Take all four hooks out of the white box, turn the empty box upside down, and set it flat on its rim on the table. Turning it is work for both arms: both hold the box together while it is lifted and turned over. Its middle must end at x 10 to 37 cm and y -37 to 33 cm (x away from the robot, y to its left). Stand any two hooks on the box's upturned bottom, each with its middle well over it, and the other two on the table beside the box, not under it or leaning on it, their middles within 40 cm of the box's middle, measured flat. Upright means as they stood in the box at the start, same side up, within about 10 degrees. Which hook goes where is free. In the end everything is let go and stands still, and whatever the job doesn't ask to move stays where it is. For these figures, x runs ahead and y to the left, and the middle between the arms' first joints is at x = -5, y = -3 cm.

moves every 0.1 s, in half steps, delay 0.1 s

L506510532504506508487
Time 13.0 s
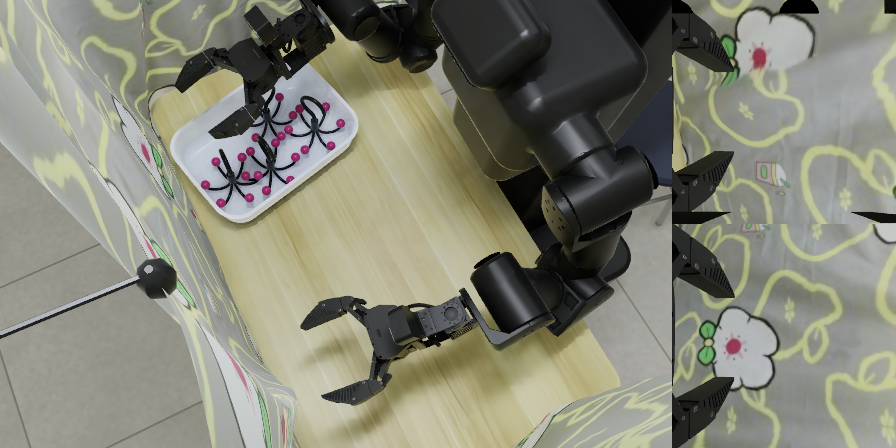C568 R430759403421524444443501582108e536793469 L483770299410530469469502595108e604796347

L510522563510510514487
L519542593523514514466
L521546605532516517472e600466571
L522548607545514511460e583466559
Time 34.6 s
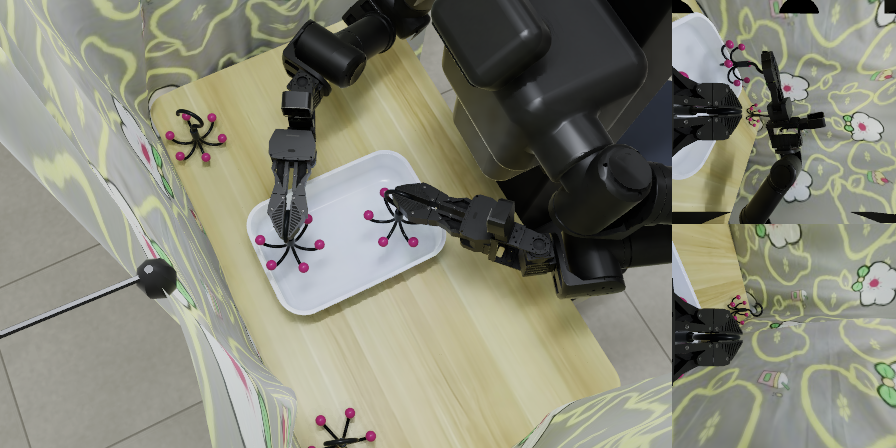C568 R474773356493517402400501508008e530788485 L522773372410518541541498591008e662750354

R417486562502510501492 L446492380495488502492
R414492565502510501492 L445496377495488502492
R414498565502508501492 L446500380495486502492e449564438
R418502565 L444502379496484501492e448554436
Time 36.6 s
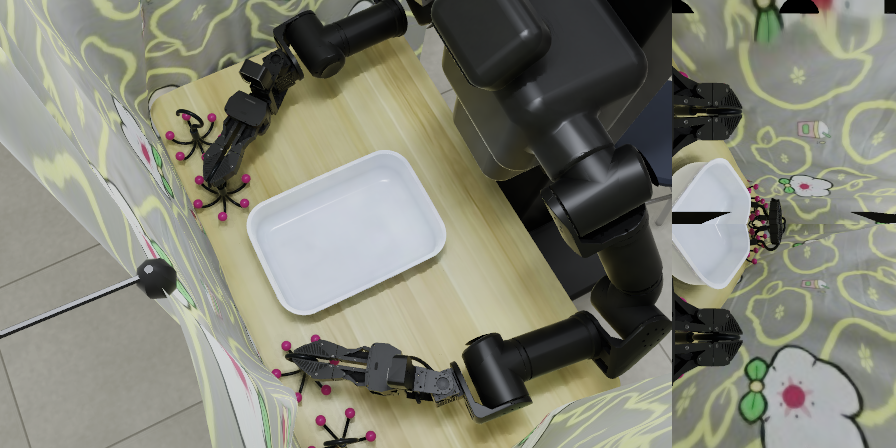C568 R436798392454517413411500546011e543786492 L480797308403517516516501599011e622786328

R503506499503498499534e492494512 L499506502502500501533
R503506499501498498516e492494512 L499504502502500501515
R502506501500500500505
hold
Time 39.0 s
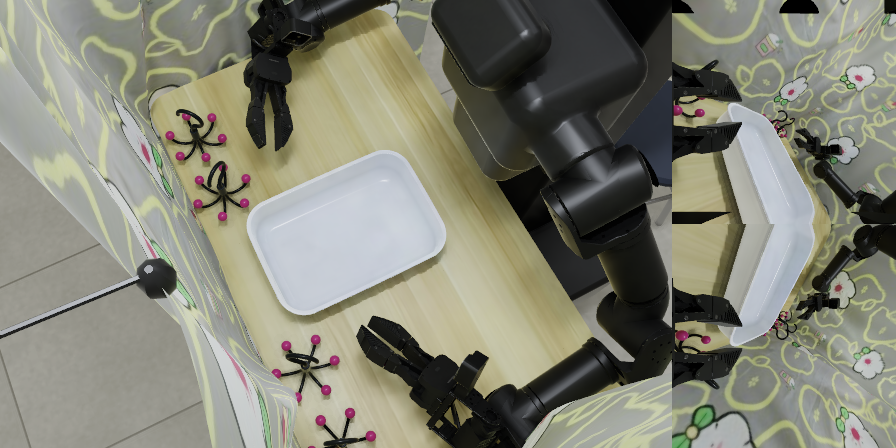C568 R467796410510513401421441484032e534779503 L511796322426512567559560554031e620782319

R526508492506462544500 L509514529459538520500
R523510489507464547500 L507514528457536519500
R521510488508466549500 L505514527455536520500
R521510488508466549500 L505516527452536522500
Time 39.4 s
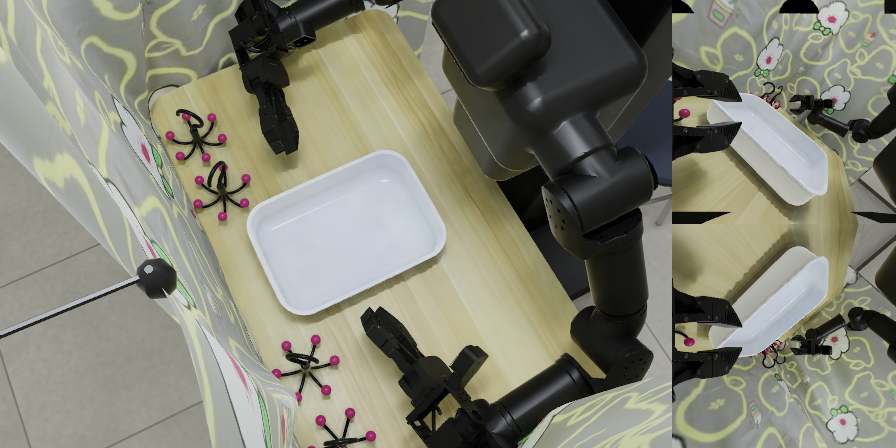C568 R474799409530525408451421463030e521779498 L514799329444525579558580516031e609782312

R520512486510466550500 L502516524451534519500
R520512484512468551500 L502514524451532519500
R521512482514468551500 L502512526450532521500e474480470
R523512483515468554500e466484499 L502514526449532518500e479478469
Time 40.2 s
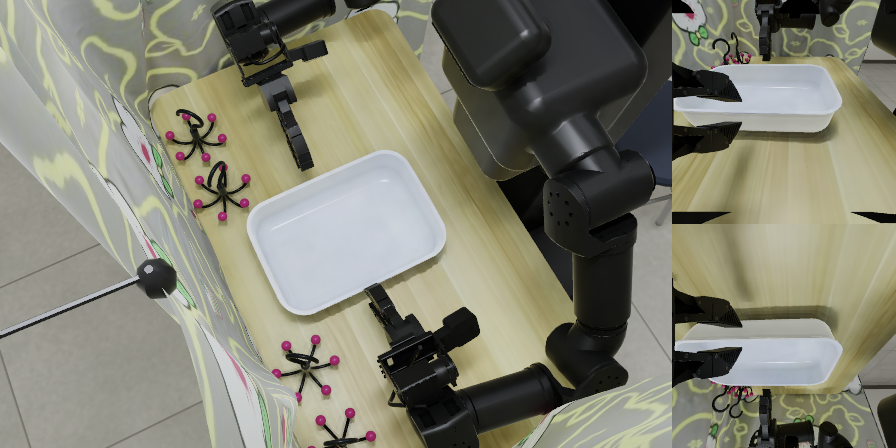C568 R483806404534564431526423442030e507776494 L514805338466563570529577444031e597778305

R499498497 Le503490491
L501502496
hold
hold
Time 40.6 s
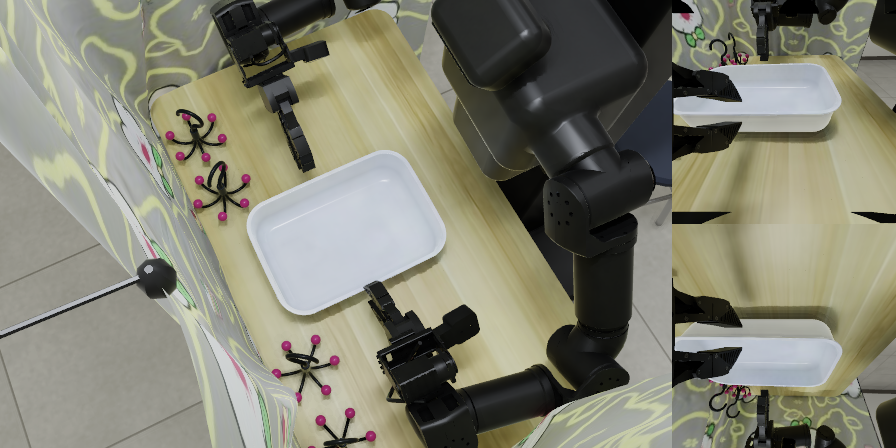C568 R483805403534564431528423442030e507777493 L514805339466564569528577443031e597777304

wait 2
R506506489 L497510509
R512512479 L491518520
R516516472500502500493 L490522530502500501492
R518518472500502500493e513510494 L490524530500498500492
R514514479498502499491e506502500 L492518523500498500491e501508509
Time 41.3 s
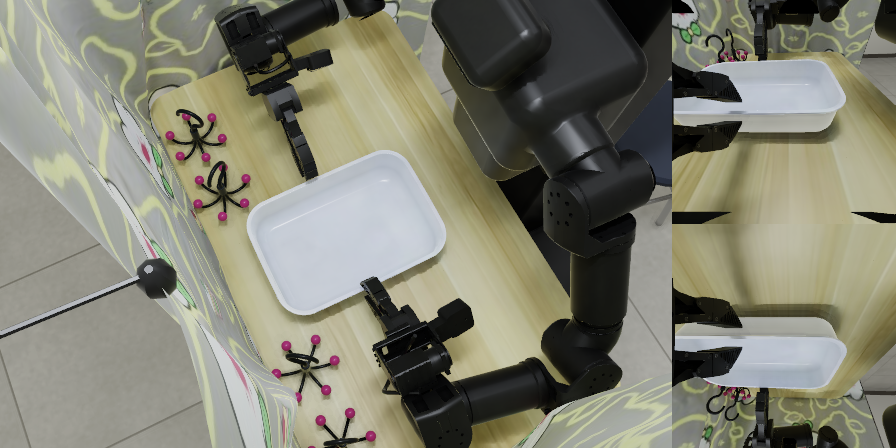C568 R485808399534564431528423442027e509779491 L513809343466565569529576442027e596780307

R508512490500500500494 L495510515502500501494e501500498
R506506496 L501508504
R506504496 L499504504
R503502497500500500479 L499502504500500500480
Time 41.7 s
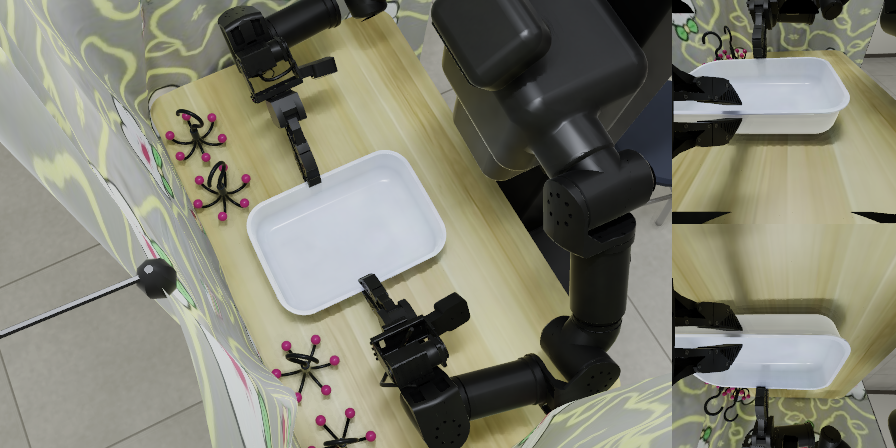C568 R486810397533564431528423442020e509779491 L512811345466564569529577442020e596781308

R503502497500500500480 L499502504500500500480
R503488499500500500487 L499488504502500501487
R506472496498500499494e488482521 L499472508504500501491
R506456496498498499494e481474530 L499454508504500501491e509476474
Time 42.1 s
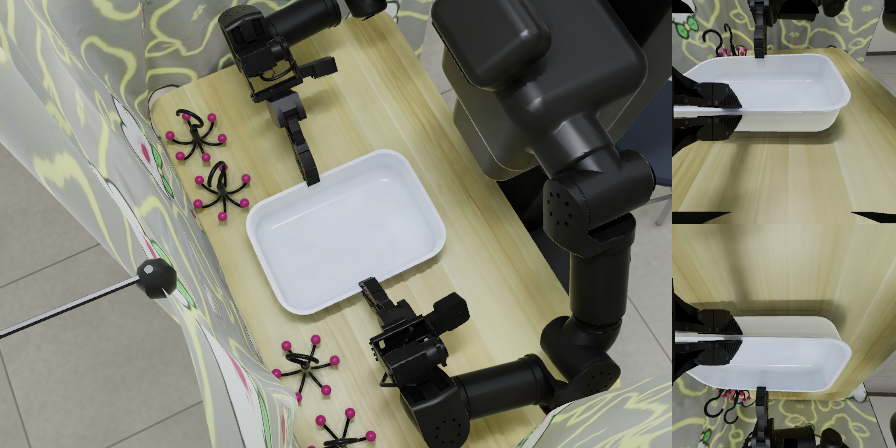C568 R486809397532565431528424441007e509779491 L512811345466565568529576442009e596780307

R506446496498498499494 L499444508502502501491e509470467
R506464496 L499462508
R506486496 L499486508
R506496496 L501496509
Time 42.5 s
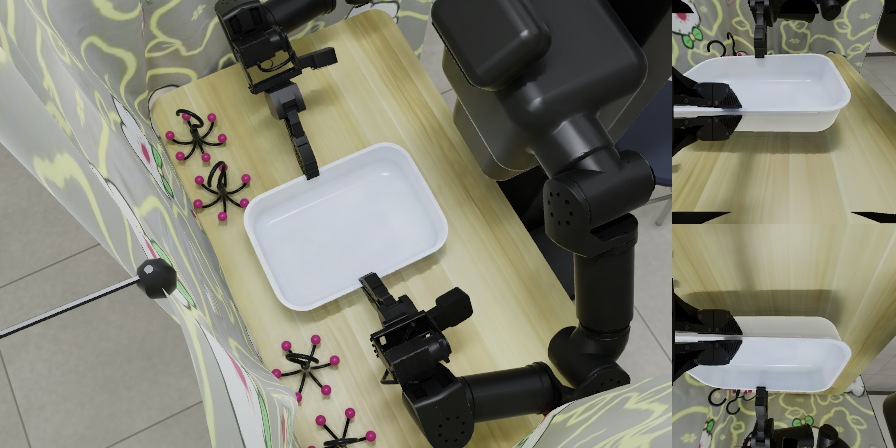C568 R486802397532565431528424441007e506775496 L512804344466566567529575441009e597776303

R506496496 L499494508
R506494496 L499494508
R506494496 L499494508
R506496496 L499494508
R506496496 L499494508
R506496496 L499494508
R506496496 L499494508
R506496496 L499494508
R506496496 L499494508
R506496496 L499494508
R502480494498498495494 L499480504506502500491
R500464494496498492494 L497464501509502499491
R498442493495498483494 L497440501518500496491
R500430494493500477494 L499428502524500491491
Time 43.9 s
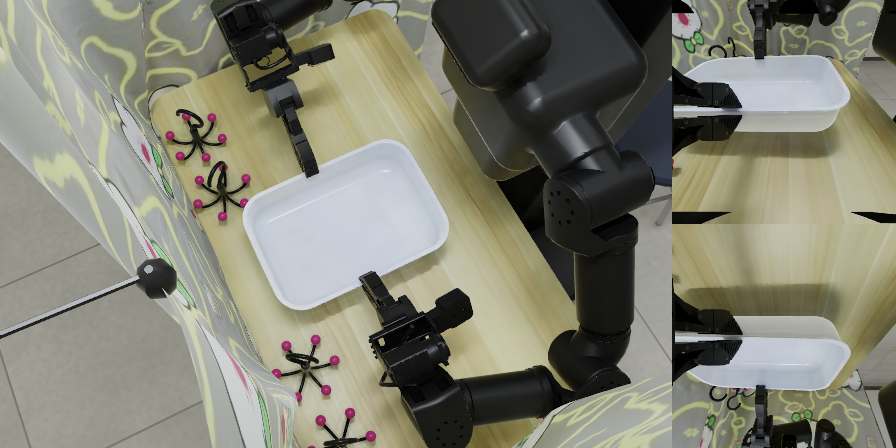C568 R486798397536563431525422443007e504772497 L512799344467563570530577444010e597774301

R502432494493502464494 L499432502533498484491
R506440496492502455493 L502440501541496478490
R504454495493506447493 L501452503550492473490
R502464494494510439493 L500462500553488470490
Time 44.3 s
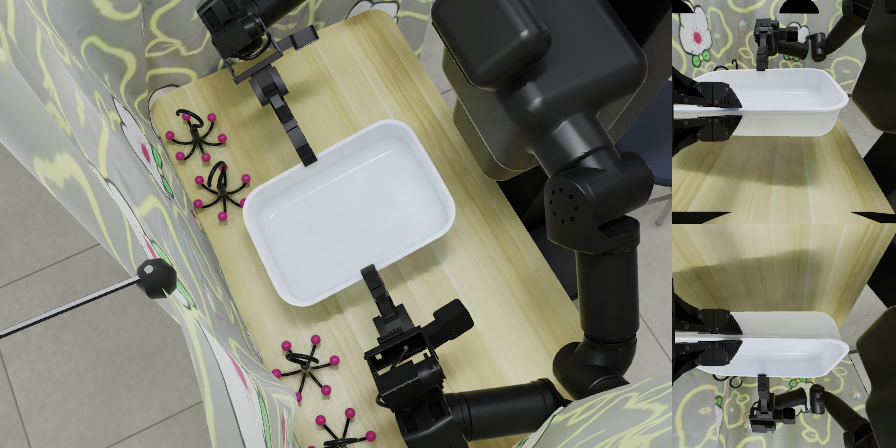C568 R486784397550548427502416446008e499767499 L512786344472548584541584466011e596768296

R500476494500512434493 L496474499552486461490
R498484493506512432492 L494482498550484454490
R498494493515512433492 L492492499546486448490
R500500494520510437492 L492496499542488447490
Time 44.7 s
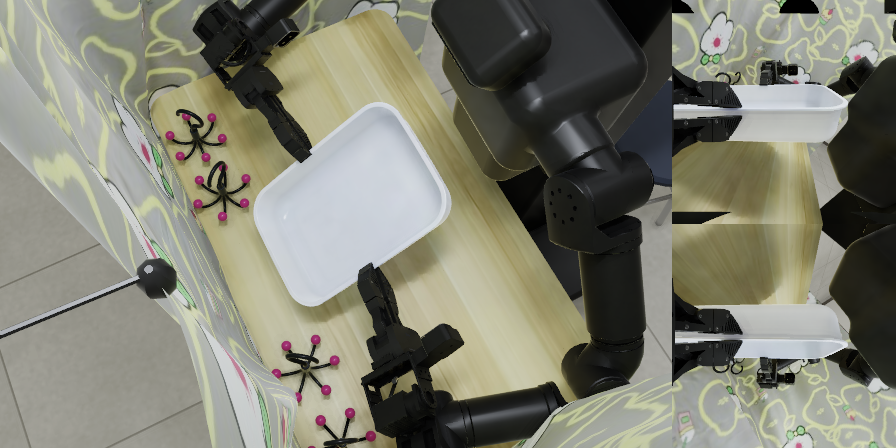C568 R484778395559522422459426447008e499765501 L511780343473523594567574501012e599767295

R502502494521508440492 L492498499537490447490
R504502495523506440492 L492500499534492446490
R502506494527502441492 L489506501532496443490
R502510494528496444500 L489508502530500443490
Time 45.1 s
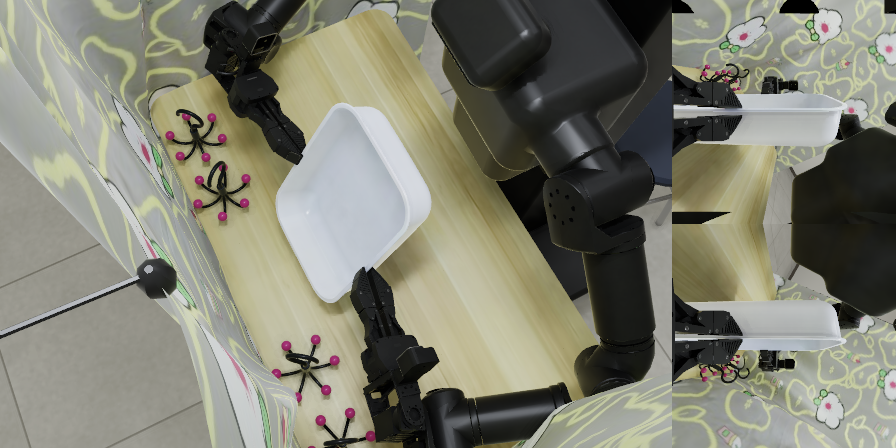C568 R481778394559508420428461443004e499761505 L509779341473508596589539522010e602765294

R503510492528494444500 L489510501528502444491
R503508491528496444500 L489510501528502444494
R506512494528496444496 L493516502528502444494
R510518495525496445496 L496522505528500444494
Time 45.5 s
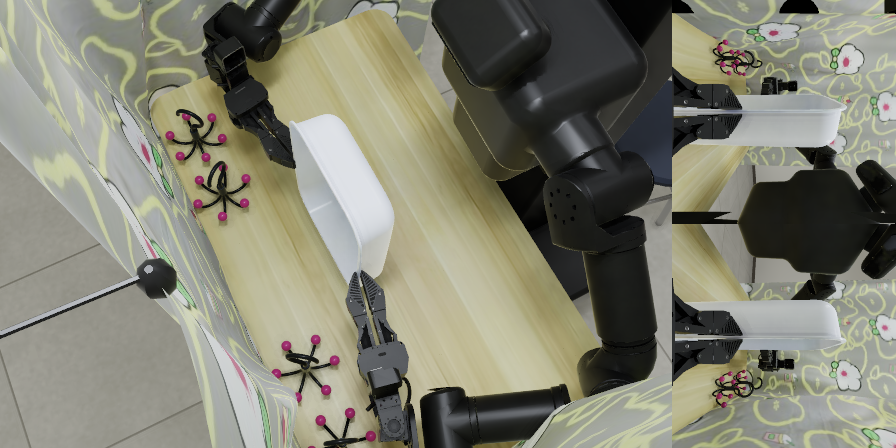C568 R479780394561499421421507439004e497759506 L507781340474498597596494526006e602764293

R512520496526496443496 L499526504529500442494
R510522495528496444496 L496528505529500442495
R513536498531504447496 L502544507522494442495e516502503
R520552503535512449496 L509562511517486438495e533496503
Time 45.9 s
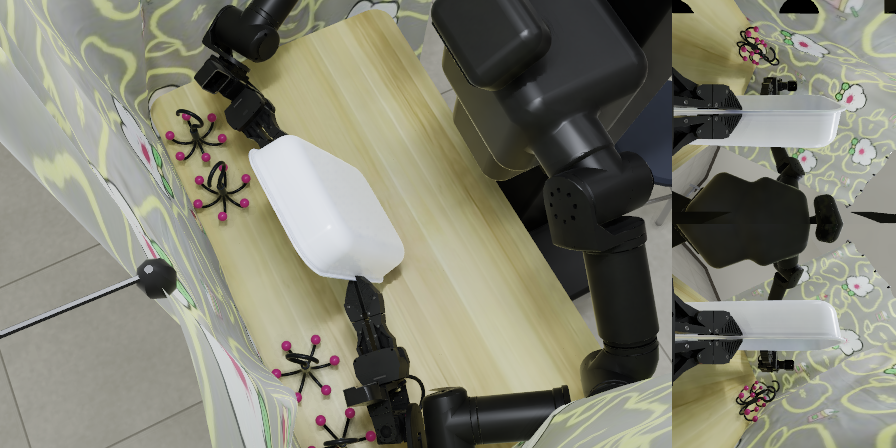C568 R479786393558491419432550446004e496757506 L506786340470490595584450521005e602763292

R530560506539512448496 L520566515518486436500
R530560506541510449497 L523564519516490436500
R527568507546512452497e512494515 L523574519510488434500
R527580507551514456497e511496510 L525584519505488432497
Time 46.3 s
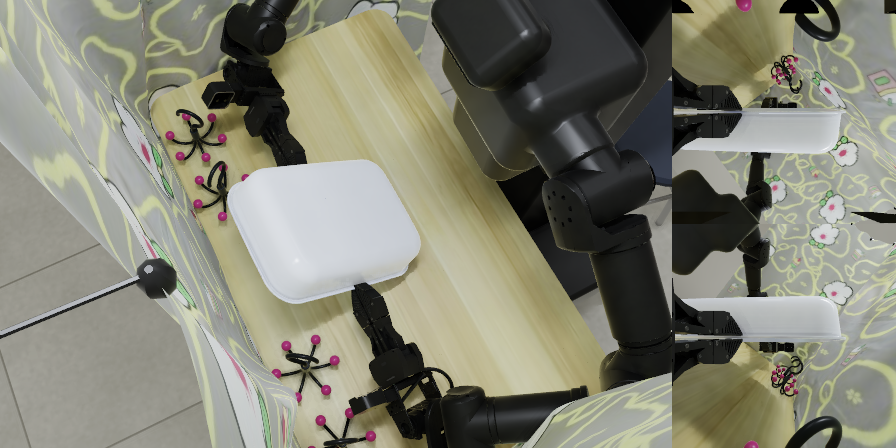C568 R481799395546498411453584474003e497754510 L508800340456498590549416522003e608760292

R527574507549510462498 L523578519501492437497
R524566504545506469498 L519570517498494444498
R520550503539504478498 L518552515495496454498
R523538502536502483498 L519544513491498459497
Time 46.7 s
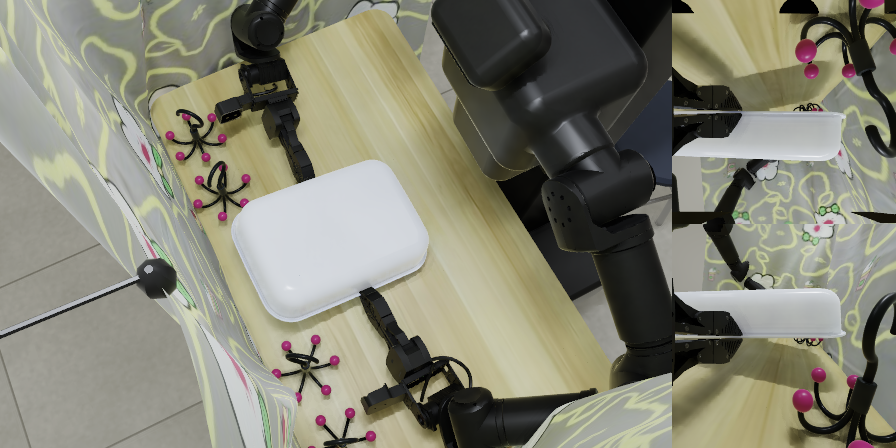C568 R485816397540521411476596512003e498754510 L512817342452520586505404526003e610757290

R519526500528500486497 L515528512493500470497
R515518499520498490497 L511520512495500477497
R510516497515500499497 L504518508491500484497
R506516494513500505497 L500516506486502491497
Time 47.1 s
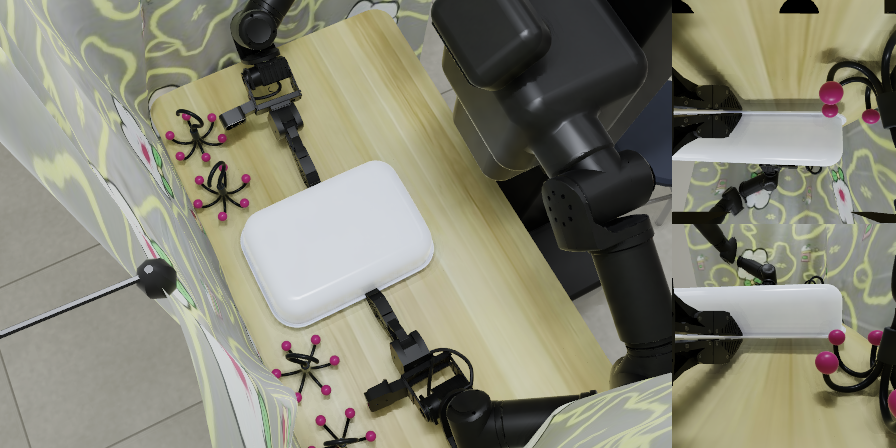C568 R487823398541536416484593532004e496754509 L515824344457536583484407532004e609756289

R506510494513498506497 L500510506487502495497
R507504492511498506497 L502512507489502494497
R509502493505498504497 L504508508493500495497
R511498493 L504506508
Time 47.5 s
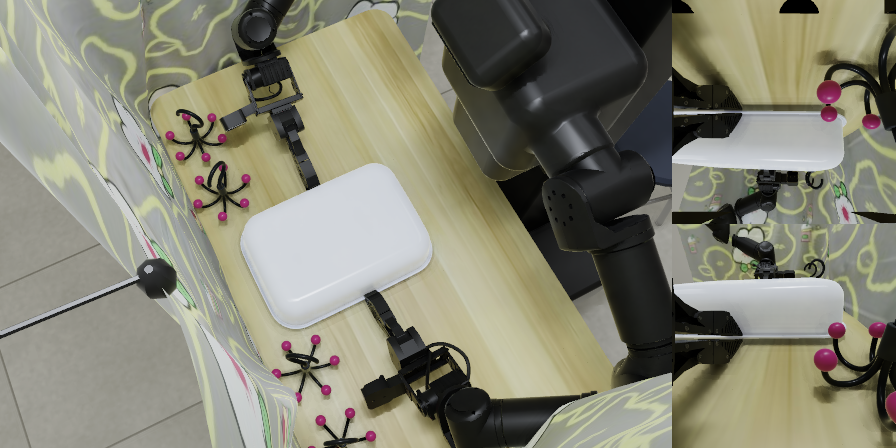C568 R487826398539546420480589541004e496753509 L515826343459545580480411540004e609755289

R511498493 L504506508e504512508
R510498495 L504504508e502512507
R510498495 L503504510
R510498495 L503504510
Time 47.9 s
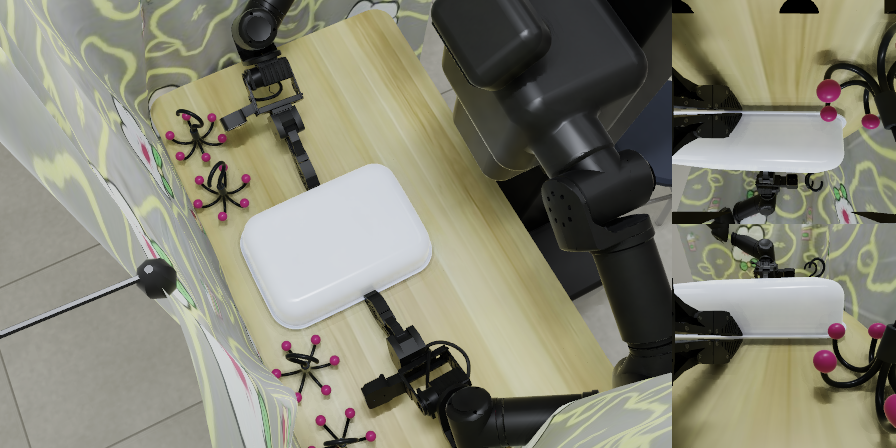C568 R487826398539546420479589541004e496753510 L515826343459546579479411541004e610755289

R510498495 L504504508
R510498495 L503504510
R510498495 L503504510
R510498495 L504504508
R510498495 L504504508
R510498495 L503504510
R510498495 L503504510
R508498501499498497514 L508504503502502501514
R504498508499498497508 L510504497502502501508
R499492516499500497506 L513500488501500498505
R495488521 L517498481
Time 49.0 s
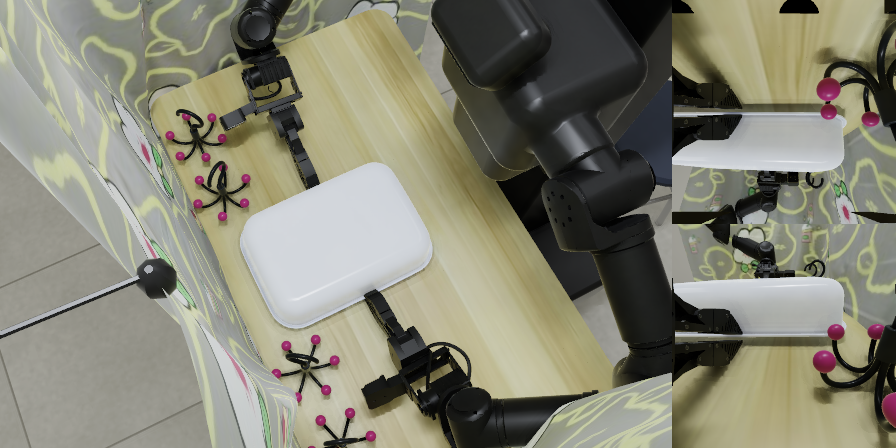C568 R487825399540545420480589540009e496752510 L515825343459545580480410540009e610755289

R489476519492494506500 L515488476498504506500
R485466512483488511500 L505474479500508513500
R483464500473482518500 L496468482502512526500
R480462491462478525500 L488466481501518540500
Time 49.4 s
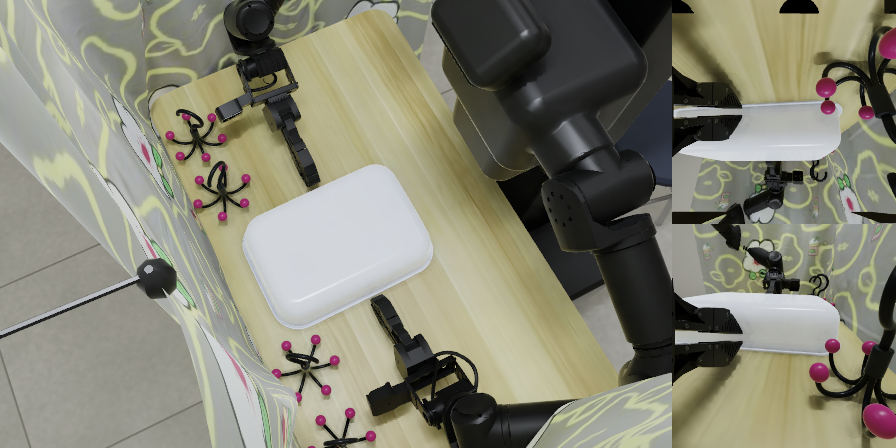C568 R485820402543540419473591530010e495750511 L518822339460542582488409541010e611752288

R478464484454478529500 L483470481502520549500
R478468484452478530500 L479472482503520554500
R478470484451480532500 L479476482501518553500
R478470484451484532500 L481476481500516555500
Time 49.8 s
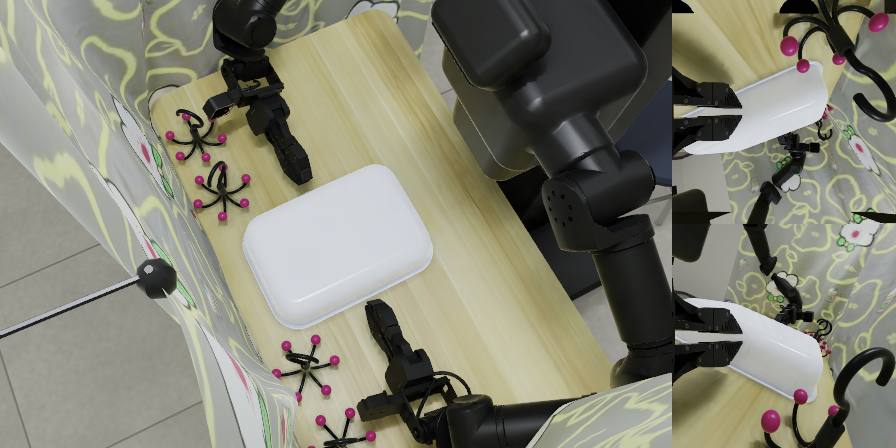C568 R481812399551521416452587493010e496753509 L515815336461526588528412539010e609756289

R477468486450490534500 L480474478499512557500
R475470487448496533500 L480474478499508557500
R473468493450506534500e533550484 L481474476497502556500
R470468494450514534500 L480474472498496554500
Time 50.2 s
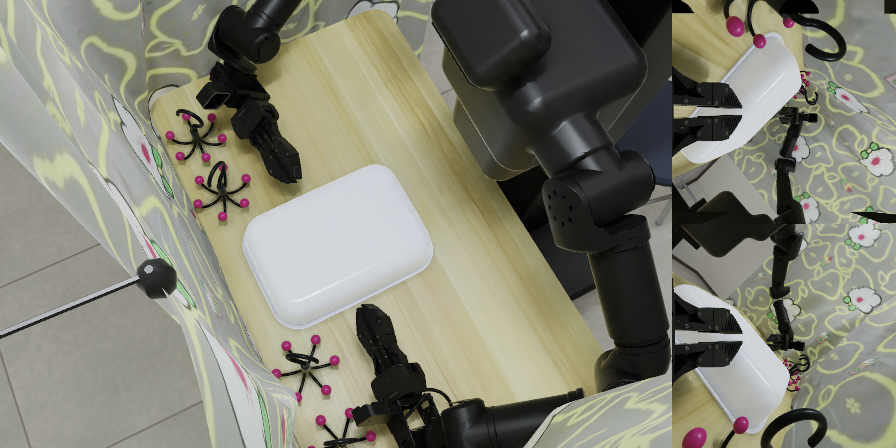C568 R476804396553502415434563460010e498760505 L510809333461510592565432535010e607763293

R468470502455524533511 L483476471495486551509e508540532
R469474504462532531511 L483476471494478549509e520536534
R469478515471540530520 L488478468492468542518
R470482519476546528515 L490482469492460535514
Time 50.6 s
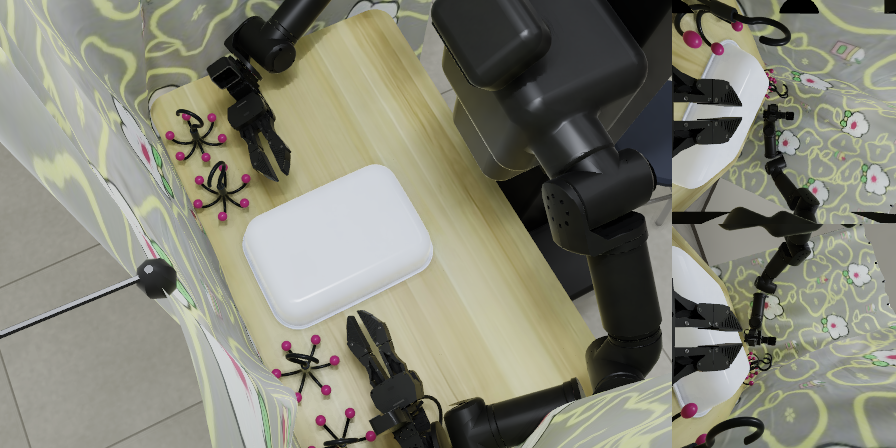C568 R469797396538486408414530460020e507769504 L506803327449497586580462546018e608770299

R471486530483548526527 L495482473492456529524
R468490538490550524521 L496484475490452524518
R455494546501550522527 L497486467490452518527
R448500547509548518518e552490528 L495488458488454515519
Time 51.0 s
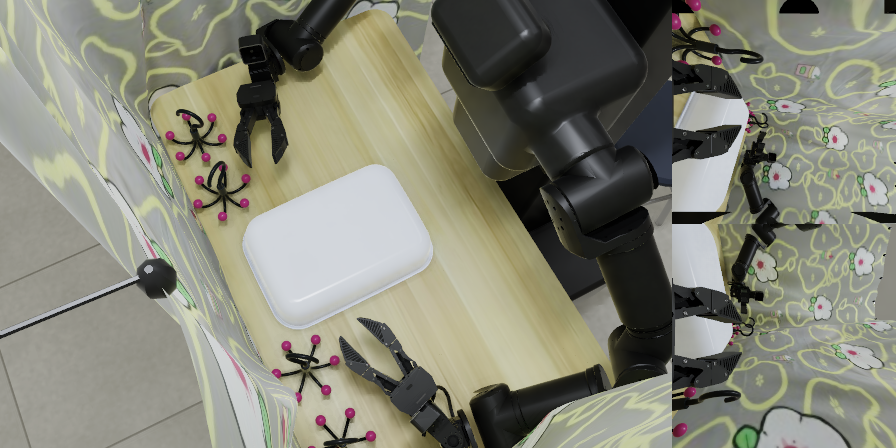C568 R460793402506481402401509492048e519771509 L503799320425490565566482573043e618771304

R443504542518546510514e540476537 L489486441485460507519
R440506534522546503507 L485484427480464502511e530486504
R457506519523536500500 L484482425477474494506e523474489
R471506511522528497500 L484484429478480490500
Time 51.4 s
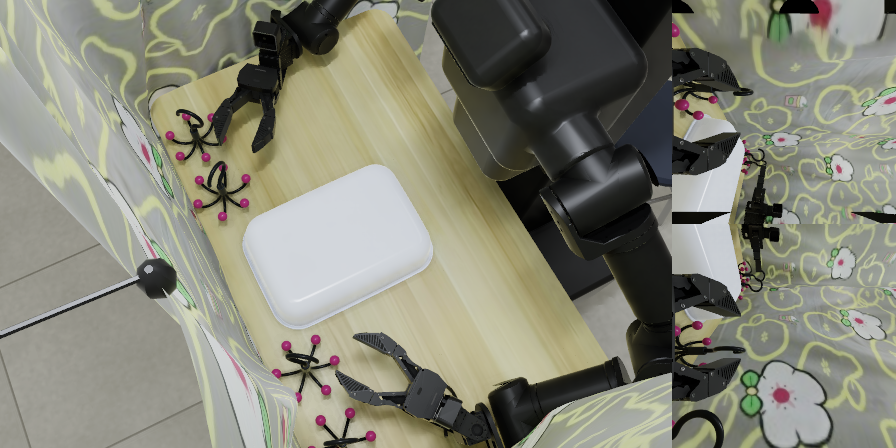C568 R447794409473493404404502527064e526766516 L500797308410494542543494590064e625769306

R490504503511514498500 L491488459487490495500
L499496489
R504504499 L502504501
R503502499
